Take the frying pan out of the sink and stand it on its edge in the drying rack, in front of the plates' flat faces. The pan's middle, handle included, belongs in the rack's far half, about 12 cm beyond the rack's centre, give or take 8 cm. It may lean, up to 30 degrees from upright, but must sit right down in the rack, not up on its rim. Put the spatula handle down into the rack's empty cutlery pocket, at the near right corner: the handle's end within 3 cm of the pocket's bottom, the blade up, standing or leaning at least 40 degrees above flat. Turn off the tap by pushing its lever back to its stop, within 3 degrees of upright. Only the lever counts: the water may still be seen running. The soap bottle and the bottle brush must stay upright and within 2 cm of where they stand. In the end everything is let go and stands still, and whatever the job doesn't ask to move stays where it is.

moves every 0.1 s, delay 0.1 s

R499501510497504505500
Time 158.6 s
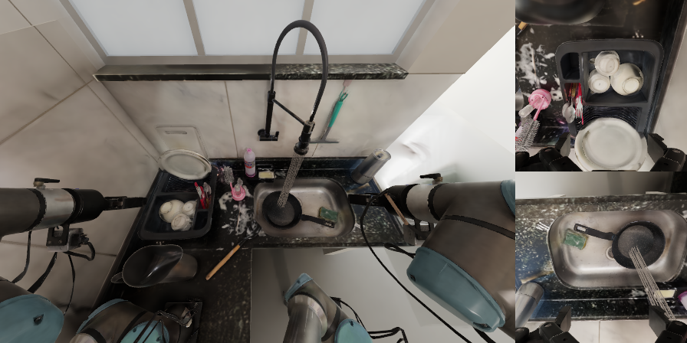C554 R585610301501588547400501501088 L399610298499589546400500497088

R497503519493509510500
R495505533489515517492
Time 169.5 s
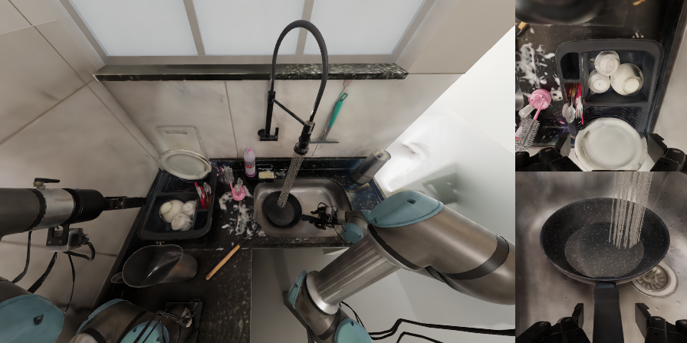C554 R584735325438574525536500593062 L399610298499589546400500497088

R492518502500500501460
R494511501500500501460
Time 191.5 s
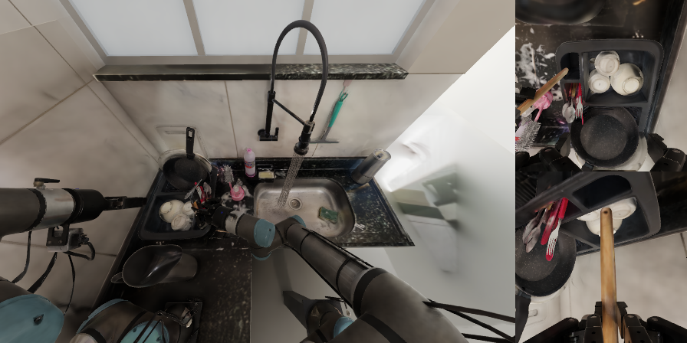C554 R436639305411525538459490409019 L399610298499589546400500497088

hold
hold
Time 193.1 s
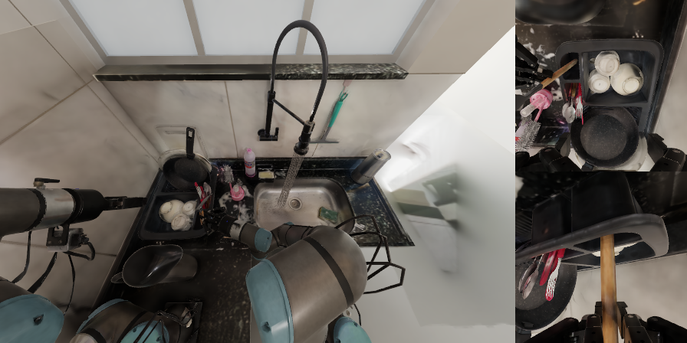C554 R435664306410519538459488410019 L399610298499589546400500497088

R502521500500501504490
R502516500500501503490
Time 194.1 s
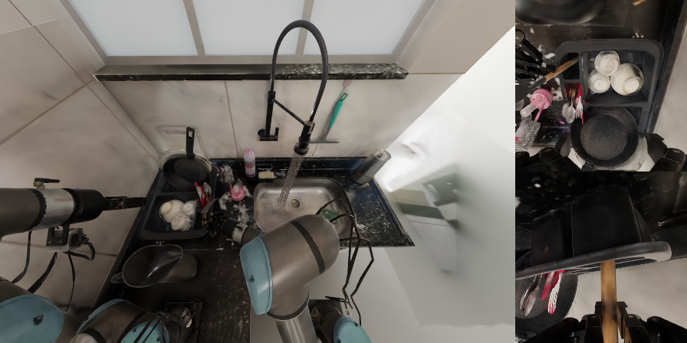C554 R436671306409515539459487410019 L399610298499589546400500497088

R501500500500500500529
R501500499500500500529
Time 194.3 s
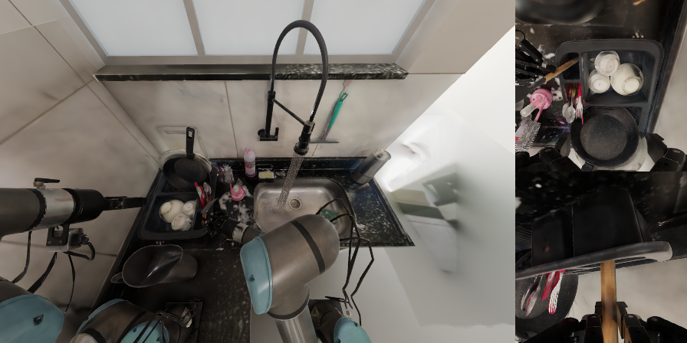C554 R436671306409515539459487410024 L399610298499589546400500497088

R508498495500500500520
R517497492500500500506
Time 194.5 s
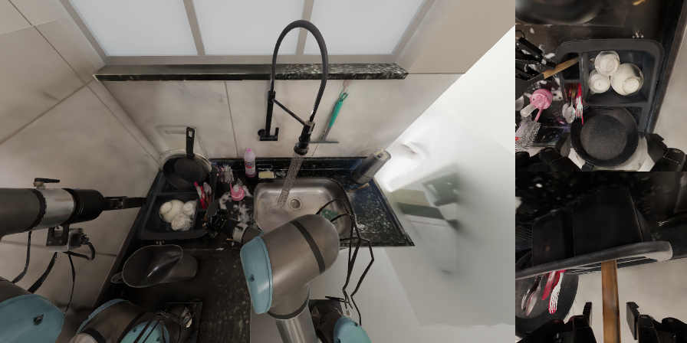C554 R436671306409515539459487410045 L399610298499589546400500497088

R530492486
R541486481
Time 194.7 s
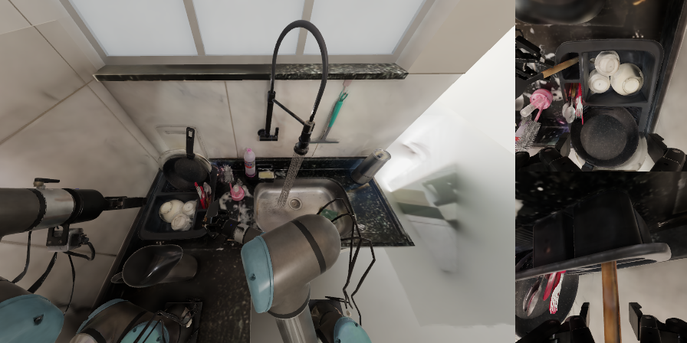C554 R438671305409516539459486410048 L399610298499589546400500497088

R551479477500500500528
R558474474500500500528
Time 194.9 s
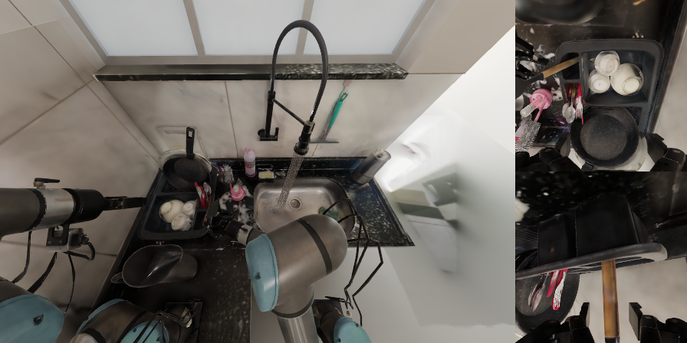C554 R442670303409516539459486410048 L399610298499589546400500497088

R556472474500500500539
R553471475500500500539
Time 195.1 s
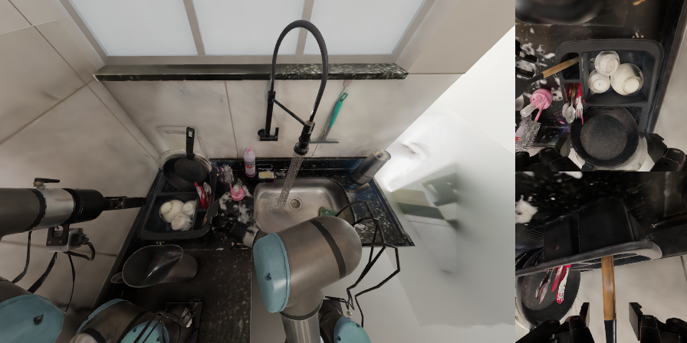C554 R449667300409516539459486410056 L399610298499589546400500497088

R539478481500500500525
R525485487500500500512
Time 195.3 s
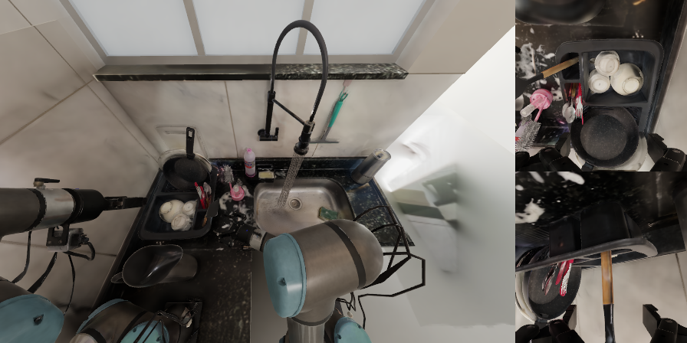C554 R456664297409516539459486410082 L399610298499589546400500497088

R514491492
R507495496
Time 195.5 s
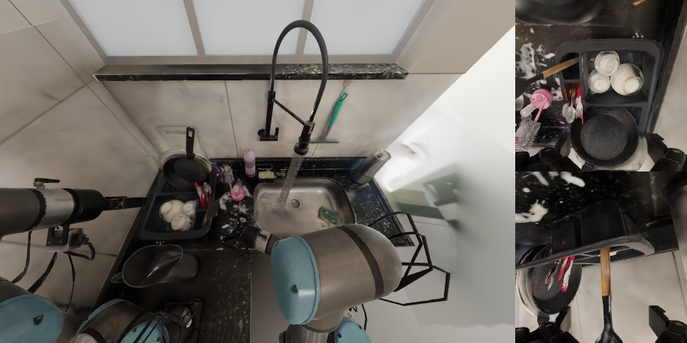C554 R460662296409516539459486410087 L399610298499589546400500497088

R503498498
hold
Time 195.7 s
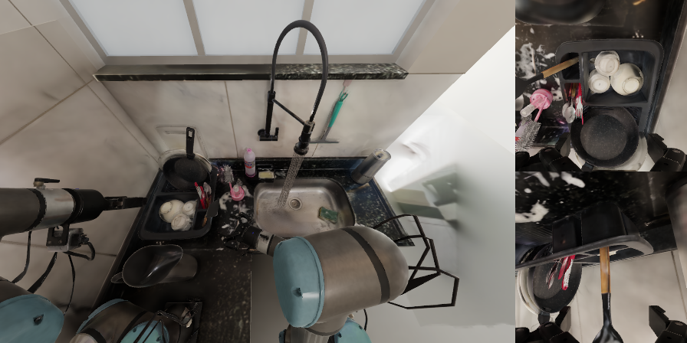C554 R461661295409516539459486410088 L399610298499589546400500497088

hold
hold
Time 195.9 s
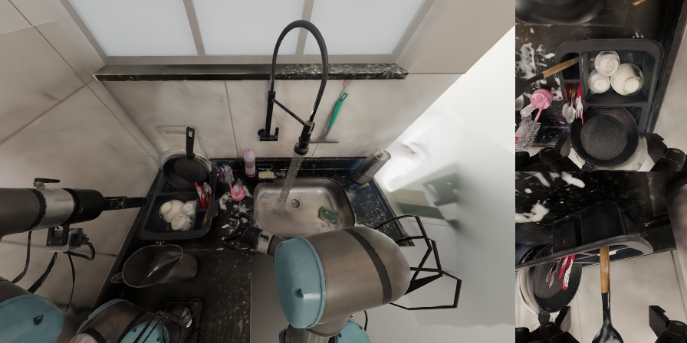C554 R461661295409516539459486410088 L399610298499589546400500497088

hold
hold
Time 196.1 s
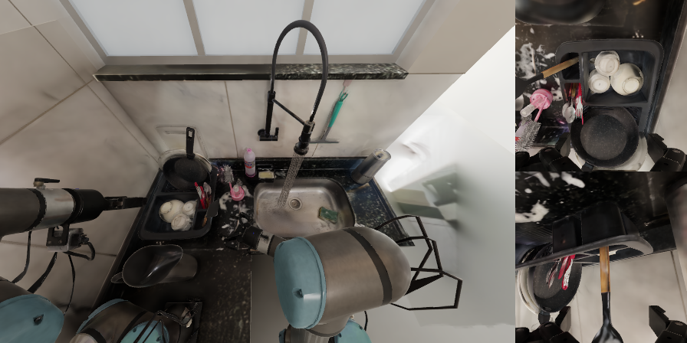C554 R461661295409516539459486410088 L399610298499589546400500497088

hold
hold
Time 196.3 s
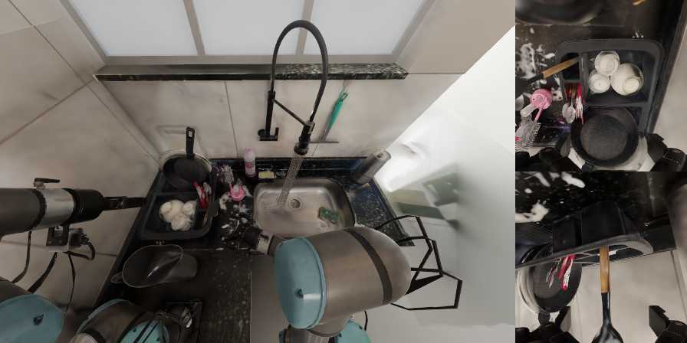C554 R461661295409516539459486410088 L399610298499589546400500497088

hold
hold
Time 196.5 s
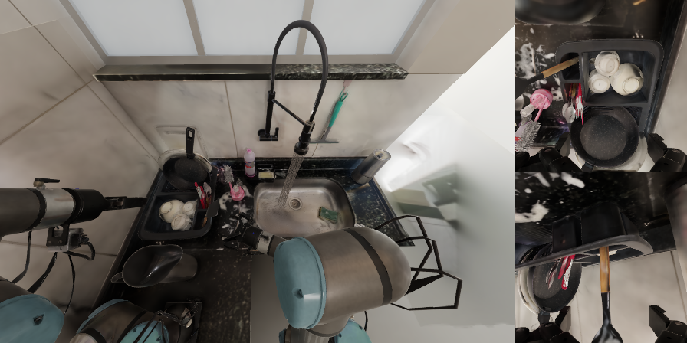C554 R461661295409516539459486410088 L399610298499589546400500497088

hold
hold
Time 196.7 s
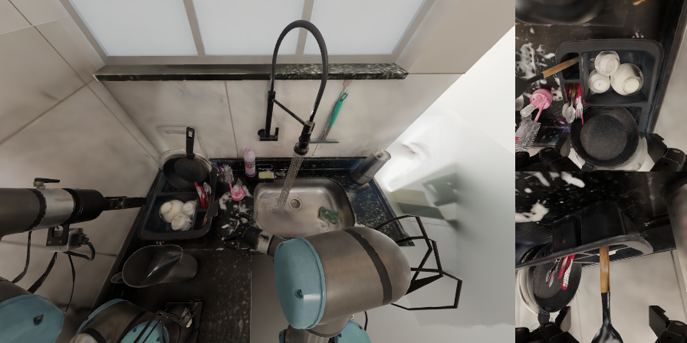C554 R461661295409516539459486410088 L399610298499589546400500497088

hold
hold
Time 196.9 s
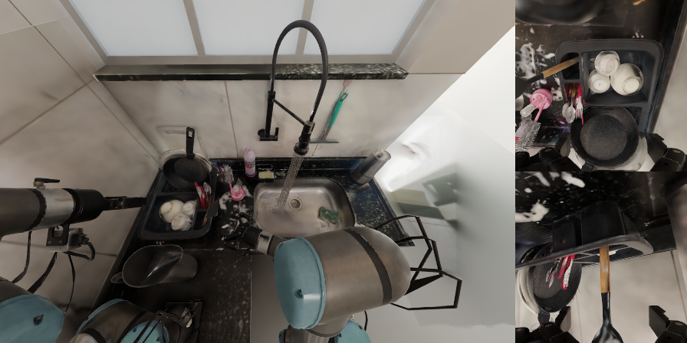C554 R461661295409516539459486410088 L399610298499589546400500497088

done
